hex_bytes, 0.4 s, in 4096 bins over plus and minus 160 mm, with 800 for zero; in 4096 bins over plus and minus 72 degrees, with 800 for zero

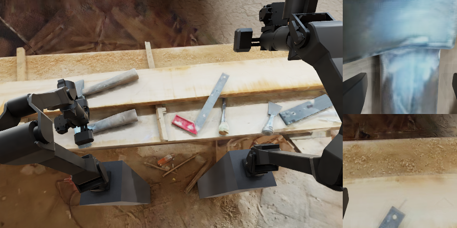R 267 388 473, -7 64 76, 100 1 9, 86. L -354 685 292, -9 100 1, -33 -4 94, 61. Camera 717, 0 89 46, 100 0 0

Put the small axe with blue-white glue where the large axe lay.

8008008008008008000068D780C4687F88047FC38A
